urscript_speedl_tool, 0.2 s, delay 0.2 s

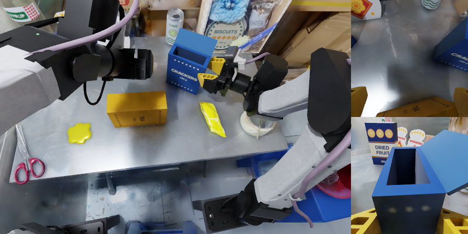R 129 441 362, -89 8 44, 44 0 90, 46. L -88 369 313, 19 75 64, 98 -15 -11, 85. Camera 551, 8 91 41, 100 -9 0

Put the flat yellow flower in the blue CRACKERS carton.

speedl(in_tool([0.000, 0.000, 0.000, 0.00, 0.00, 0.00]), a=5) # right
rq_move(156) # right
speedl(in_tool([-0.067, -0.117, -0.033, 0.14, -0.47, -0.22]), a=5) # left
rq_move(21) # left
